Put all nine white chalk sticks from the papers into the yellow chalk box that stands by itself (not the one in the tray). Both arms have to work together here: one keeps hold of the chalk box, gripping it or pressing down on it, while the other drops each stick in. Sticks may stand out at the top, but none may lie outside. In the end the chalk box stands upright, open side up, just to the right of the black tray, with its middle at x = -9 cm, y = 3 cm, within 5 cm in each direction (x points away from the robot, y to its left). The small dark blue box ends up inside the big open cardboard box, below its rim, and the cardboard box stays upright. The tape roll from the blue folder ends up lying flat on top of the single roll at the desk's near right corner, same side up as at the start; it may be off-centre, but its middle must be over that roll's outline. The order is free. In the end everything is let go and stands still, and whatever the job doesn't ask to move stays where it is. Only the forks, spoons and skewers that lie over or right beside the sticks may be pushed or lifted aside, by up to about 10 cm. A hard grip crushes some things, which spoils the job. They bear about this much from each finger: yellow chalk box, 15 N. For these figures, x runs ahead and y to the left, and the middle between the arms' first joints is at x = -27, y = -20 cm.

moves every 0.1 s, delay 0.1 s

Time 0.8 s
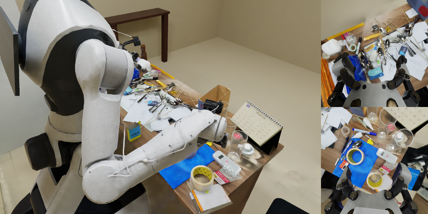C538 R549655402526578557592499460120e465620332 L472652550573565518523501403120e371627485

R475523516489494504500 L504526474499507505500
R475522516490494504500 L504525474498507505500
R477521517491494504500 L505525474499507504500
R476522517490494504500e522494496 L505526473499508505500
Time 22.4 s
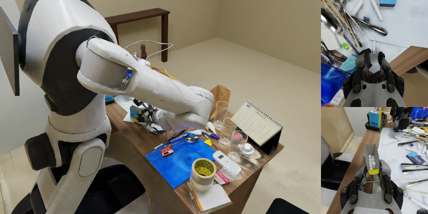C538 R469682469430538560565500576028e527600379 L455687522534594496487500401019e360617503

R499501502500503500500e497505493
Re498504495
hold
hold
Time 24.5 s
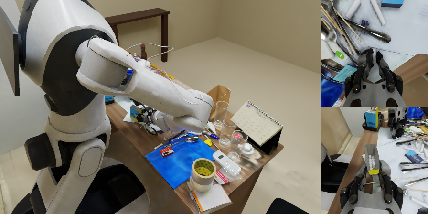C538 R468682470432538563568500573028e526601378 L458696521535594495487500401007e364620502

L499501500500500501494
hold
hold
hold
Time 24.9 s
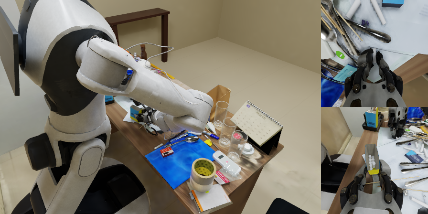C538 R468682470432538563568500573028e526601378 L458696522535594496487500401007e364620502

hold
L500488498
L500475497
L507463484500506497494
L510460470499511495494
L511461459498514494494
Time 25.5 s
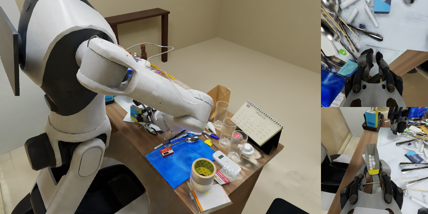C538 R468682470432538563568500573028e526601378 L459686517534594493482499402007e362619502

L510464457499514494494
L510465455499513495494
L511466454499513495494e503496512
L512473458499512495494e505495515
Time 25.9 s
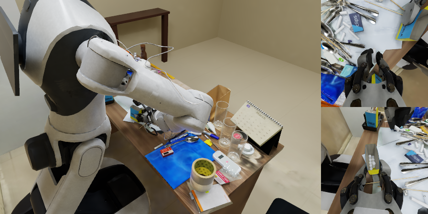C538 R468682470432538563568500573028e526601378 L462673499538591484464498407007e361618502

L510480464499511495494
L509484466499510496494
L506489479499506497494
L506494480499506497494e506497511
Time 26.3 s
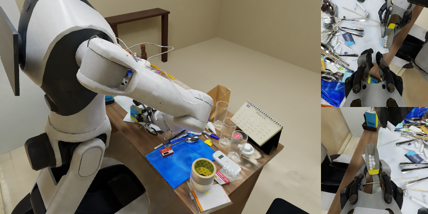C538 R468682470432538563568500573028e526601378 L465666485539589477452499412007e364618505

L506498478499507497494e507496512
L506499477500508497494
L505498481500506497494
L505498485499504498494
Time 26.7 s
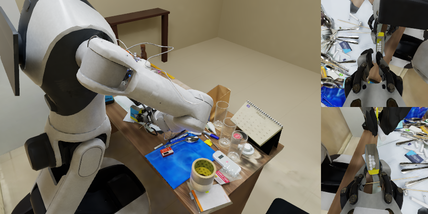C538 R468682470432538563568500573028e526601378 L467666477540588473444499417007e366617508

L504501490499503498494e505498507
L503504494e503497509
L501506497
L502504496500501499494
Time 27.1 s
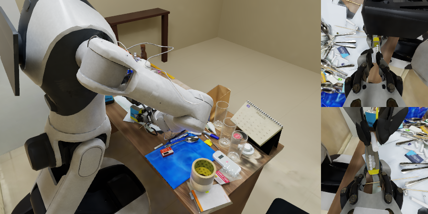C538 R468682470432538563568500573028e526601378 L468668473540587470441499419007e367617509

L503503496
L502504496500502499494
L502503496
L502500498
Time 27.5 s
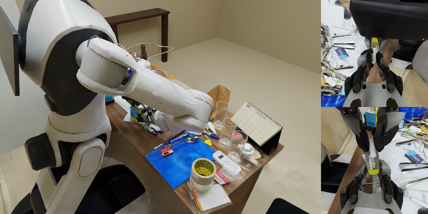C538 R468682470432538563568500573028e526601378 L468670472540587470440500420007e367618508

L503498499e502498505
L502498500e502498505
L501498501
L501498500
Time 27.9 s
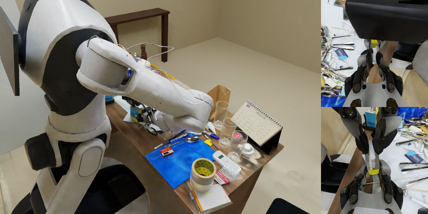C538 R468682470432538563568500573028e526601378 L468670471540587470440500420007e368617509

L501498500
L501498500
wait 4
L501500500500500500514
L500500500500500500510
L500500500500500500508
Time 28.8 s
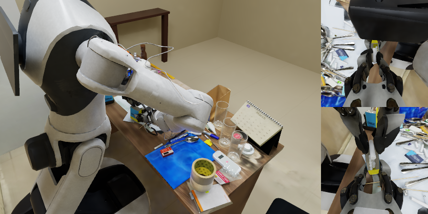C538 R468682470432538563568500573028e526601378 L468670471540586470439500420012e368617509

hold
hold
hold
L501495507500494503500
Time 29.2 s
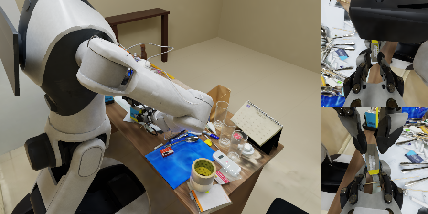C538 R468682470432538563568500573028e526601378 L468670471540586470439500420015e368617509

L502490515500489506500
L506489521501486507500
L508491525502484507500
L508496524501484507500e517498513
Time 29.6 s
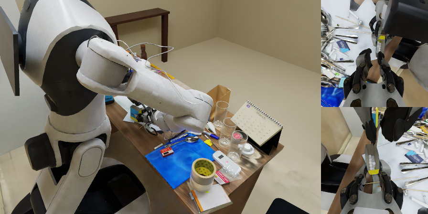C538 R468682470432538563568500573028e526601378 L469667478536590477454496411015e371618509

L507500523501484508500e518495518
L504506526502484509500
L505509524501484509500
L506513524501484509500e518497511
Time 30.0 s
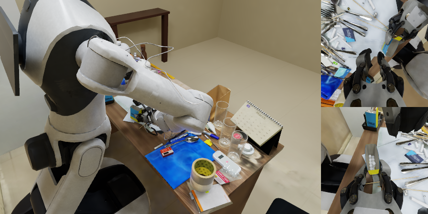C538 R468682470432538563568500573028e526601378 L471668487530594486477493403015e378618513

L507515526502483508500e519493515
L505519529502484509500
L505522529502484509500
L506521526501484509500
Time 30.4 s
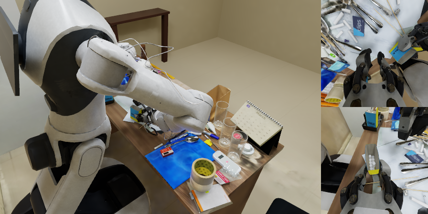C538 R468682470432538563568500573028e526601378 L473675497520598494502493400015e384617516

L505518523501484508500e520492512
L503511515501490505500e514490515
L502510514502493505500
L502511514501492505500
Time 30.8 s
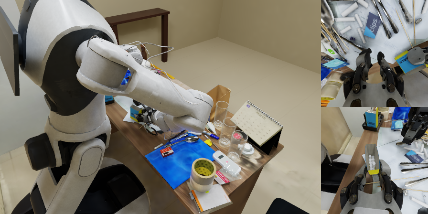C538 R468682470432538563568500573028e526601378 L474681505511599498522495402016e391616519

L503510512500492505500
L502508510500493504500e511490512
L502504506501496502500e509486516
L500503510502497502500
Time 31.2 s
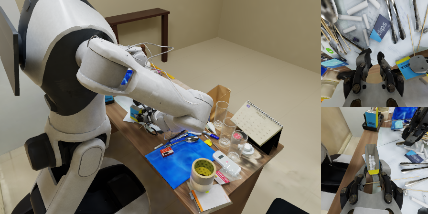C538 R468682470432538563568500573028e526601378 L475684508506600498532496405016e395614521

L501504507501496502500
L501505506501495503500
L502504505500496503500e510489510
L501504505500496502500e510486513
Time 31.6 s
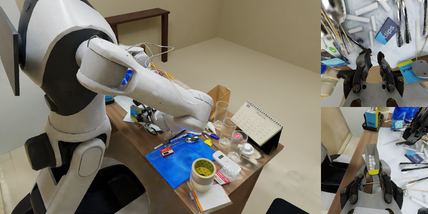C538 R468682470432538563568500573028e526601378 L475686510503600499538498407016e398612523

L500503510502497502500
L500502505
hold
hold
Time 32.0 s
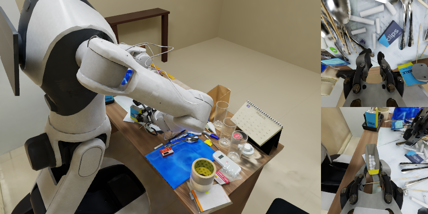C538 R468682470432538563568500573028e526601378 L476687513501600500541500409016e400609526

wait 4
L505506502
L510513504500501500500
L509515504
L504513502e509495503
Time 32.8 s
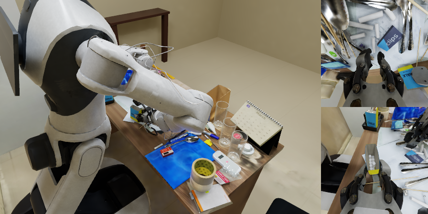C538 R468682470432538563568500573028e526601378 L478690513501600500540500408016e403610525

L501512501e507493505
L500511505
L499507504501500500484
L500502500500501500484
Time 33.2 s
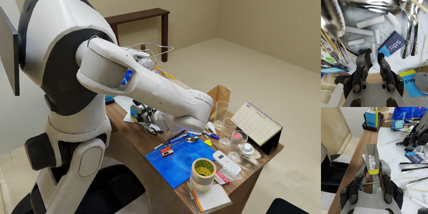C538 R468682470432538563568500573028e526601378 L479695514500600500540500408012e405609525

L500501500500501500493
L499501500500500500494
L499501500500500500494
L499501500500500500494
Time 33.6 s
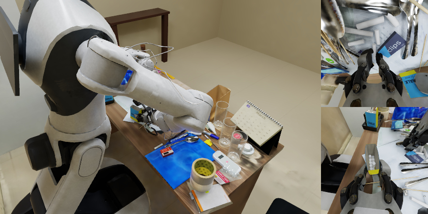C538 R468682470432538563568500573028e526601378 L479695514501600500540500408007e405608525

L499488498
L499475497
L499470492500507496494
L498472487500514492494e485482518
L495476481499517491494e482481518
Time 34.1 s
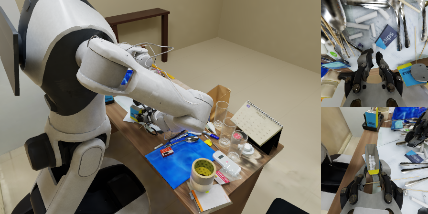C538 R468682470432538563568500573028e526601378 L478686511504600499534498406007e402606528

L494477481500518491494
L494476478499517490494
L493476477499517490494
L492476475499517491494
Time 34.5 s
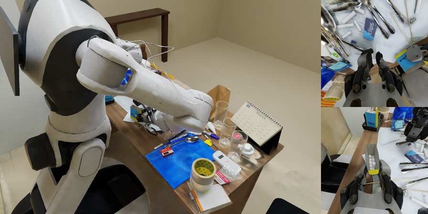C538 R468682470432538563568500573028e526601378 L476677503516599495509494401007e395600534

L492475472499517491494
L492478472499518491494
L491482473499518491494e487488507
L491486475499517491494e487489505
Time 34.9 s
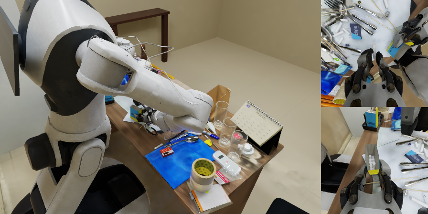C538 R468682470432538563568500573028e526601378 L473668492527596488483492402007e388597536

L492488477500517491494
L493493477499517491494
L492497477499517491494
L491501479499514492494
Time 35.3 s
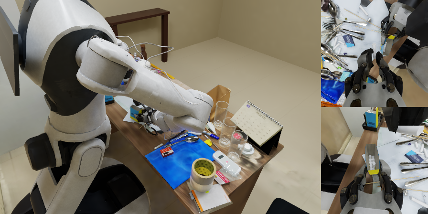C538 R468682470432538563568500573028e526601378 L470665482536591479458495409007e383594537

L492503481499511494494
L493503484499509496494
L495502488500507497494
L497504493500504498494
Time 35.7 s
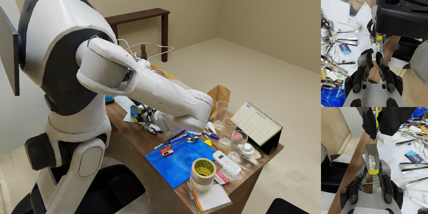C538 R468682470432538563568500573028e526601378 L468666475539588472444499417007e381593537

L498505495500503499494
L499506497
L499506497500501499494
L499506497499502499494
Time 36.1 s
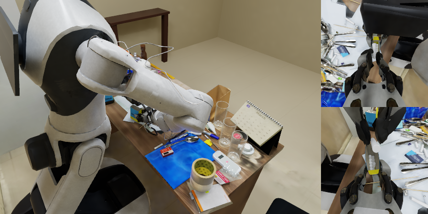C538 R468682470432538563568500573028e526601378 L467667473539587471441499419007e381594537

L499507497
L500505499
L500502499
hold
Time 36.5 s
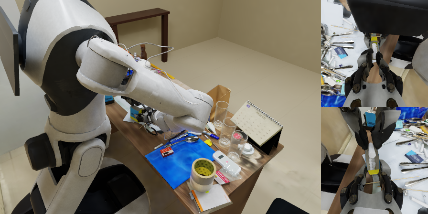C538 R468682470432538563568500573028e526601378 L467670472539587469440499420007e380595536

hold
hold
L501499500501500499514
L501499500500500499507
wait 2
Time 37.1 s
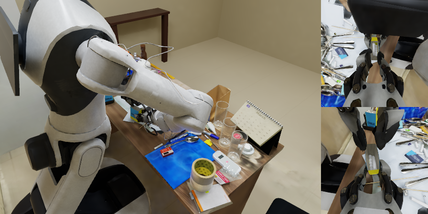C538 R468682470432538563568500573027e526601378 L467670472540586469440500420014e380595536

hold
hold
L504495508501494501500
L508489515501488502500
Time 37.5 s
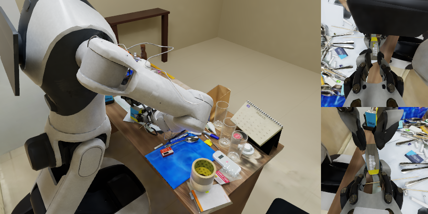C538 R468682470432538563568500573027e526601378 L467669473540587470441499419014e380595536

L512489521500484502500
L514492525500481502500
L513498525500481502500
L512502522500481503500
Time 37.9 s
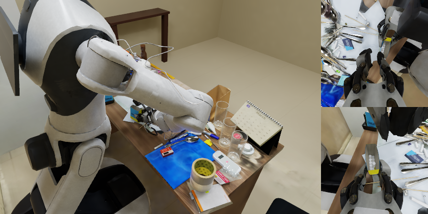C538 R468682470432538563568500573027e526601378 L471666481543588481463498407014e381595536

L512507521500481503500
L513510522500481503500
L513515525500481503500
L515517527500482503500e508516490
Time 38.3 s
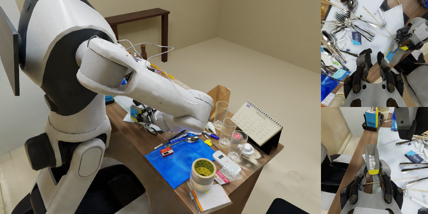C538 R468682470432538563568500573027e526601378 L476669491543590493490497401014e383598535

L510511516500489502500e504512492
L509512516500488502500
L512516522500484502500
L509512516500489502500
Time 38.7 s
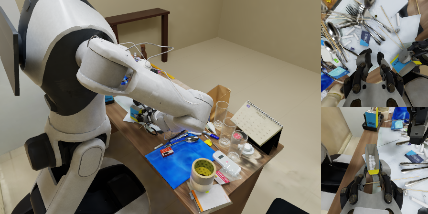C538 R468682470432538563568500573027e526601378 L481675499541591502511498401014e386602532

L509511514499489502500
L510514518499484502500
L508510515500488501500
L507509511500491501500
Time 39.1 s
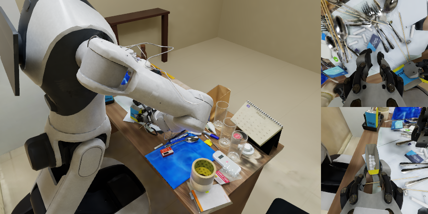C538 R468682470432538563568500573027e526601378 L484680507537592509529498404014e390606529

L508510512500491502500
L508510512500491502500
L507507510500492501500e505512489
L505504506500495500500e501511489
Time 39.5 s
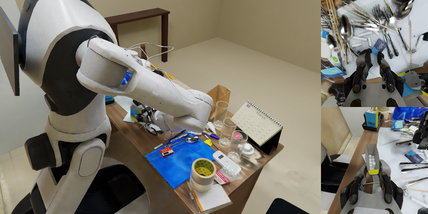C538 R468682470432538563568500573027e526601378 L487683512534593515541500409014e393608527

L502506503499495501500
L502505504499495501500
L503504504500495501500
L503504504500495500500
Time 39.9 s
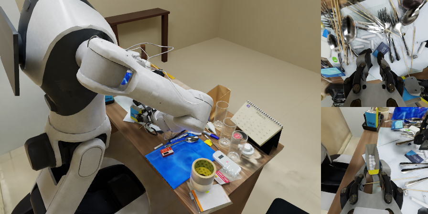C538 R468682470432538563568500573027e526601378 L488685514531594517548500412014e394611524

L504504504500495500500e503509490
L504504505500495501500e503510489
L502504500499497501500
hold
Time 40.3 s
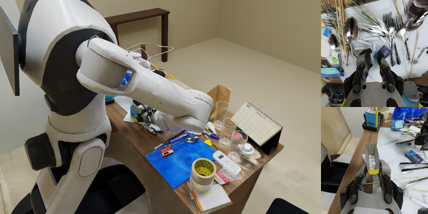C538 R468682470432538563568500573027e526601378 L489687516529594519553500415014e395614521

hold
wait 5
L504507503
L507514505
L505515504
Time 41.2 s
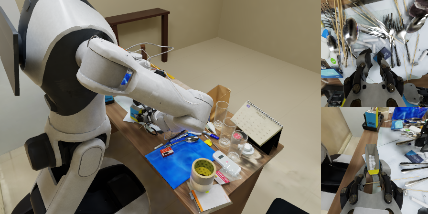C538 R468682470432538563568500573027e526601378 L491689516530594519554500416014e396615520

L503513502
L501512500e500508489
L500512499e499509488
L498508498499500500486
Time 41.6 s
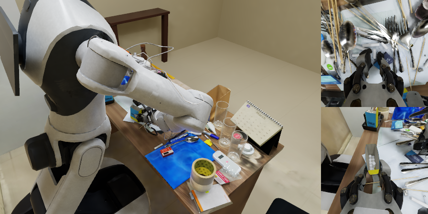C538 R468682470432538563568500573027e526601378 L492694517530594519553500415014e398617517

L499503500499500500486
L500500500500500500494
L500500500500500500494
L500500499500500500494
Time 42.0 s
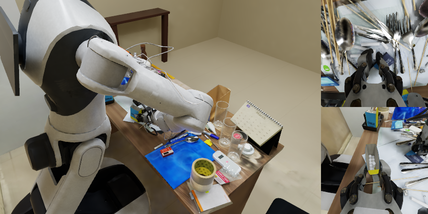C538 R468682470432538563568500573027e526601378 L492695517530594519554500416007e397618516

L499489498
L498477497
L497472492500507499494
L494474486501514497494
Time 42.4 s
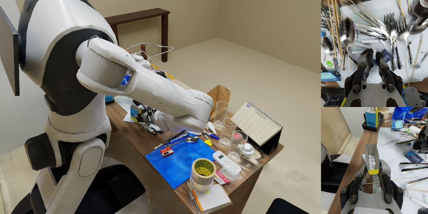C538 R468682470432538563568500573027e526601378 L491690516530594518552499415007e396617518

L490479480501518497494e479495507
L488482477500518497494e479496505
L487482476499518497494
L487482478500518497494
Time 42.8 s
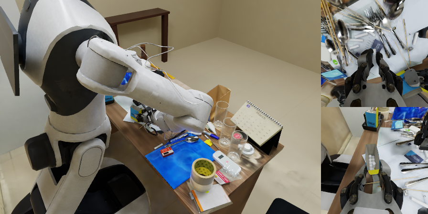C538 R468682470432538563568500573027e526601378 L487681507537592510530498405007e389614521

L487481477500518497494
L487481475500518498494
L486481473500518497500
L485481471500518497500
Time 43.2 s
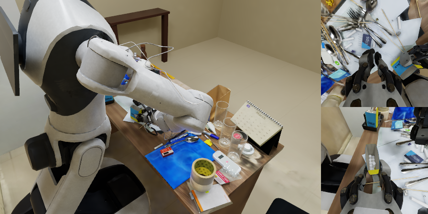C538 R468682470432538563568500573027e526601378 L482674498542591499504497400000e383610525

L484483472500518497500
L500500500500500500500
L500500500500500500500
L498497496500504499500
